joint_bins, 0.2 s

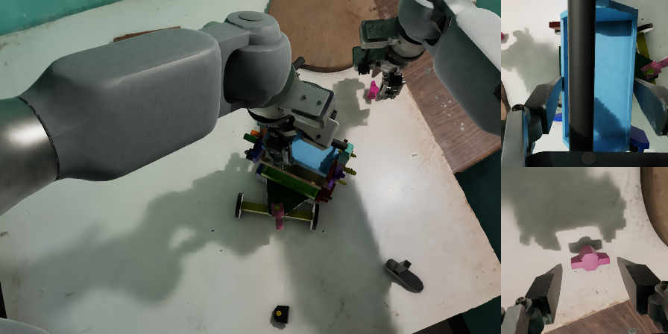R joints 23 82 -71 31 11 -15 -71, 694 -99 44, 9 2 -100, 99 14 9, 55. L joints 112 61 -72 -98 -55 8 46, 484 73 200, 7 -31 -95, -90 39 -19, 65. Camera 183 140 922, 33 2 -94, 6 -100 0

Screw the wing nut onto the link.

126 130 128 124 128 130 129 157 128 128 128 128 128 128 128 70
